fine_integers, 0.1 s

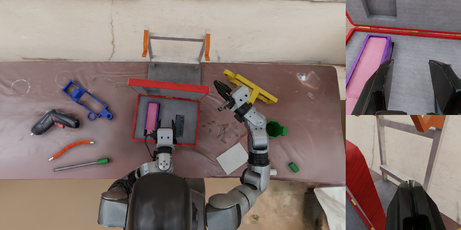R 382 -149 229, 74 67 -11, 67 -74 2, 0. L 260 14 122, 92 -1 -39, 0 -100 1, 39. Camera 158 2 860, 17 -1 -98, 4 -100 2
38184,-14866,22944,-19004,-7571,-17186,0,25982,1426,12204,26083,133,17290,3929

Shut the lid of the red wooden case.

38184,-14866,22941,-18989,-7578,-17186,0,27730,4912,12877,26348,1087,17009,4014
